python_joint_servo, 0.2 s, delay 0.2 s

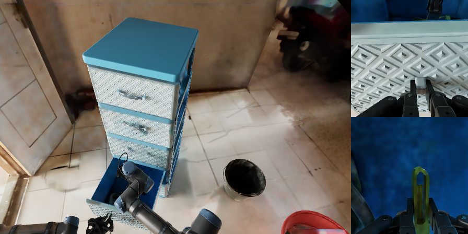R joints -28 -84 -98 -80 81 -15, 382 7 324, 20 4 -98, 95 -26 19, 21. L joints -167 -48 -134 -61 142 -57, 137 85 365, 83 -10 -55, -12 -99 0, 14. Camera -200 -250 1601, 70 4 -72, 13 -99 8
right.servo_j([-0.488, -1.461, -1.717, -1.402, 1.409, -0.257])
right.gripper.move(0.021)
left.servo_j([-2.910, -0.831, -2.340, -1.059, 2.484, -0.998])
left.gripper.move(0.014)

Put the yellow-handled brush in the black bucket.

right.servo_j([-0.447, -1.311, -1.548, -1.579, 1.347, -0.288])
right.gripper.move(0.000)
left.gripper.move(0.000)
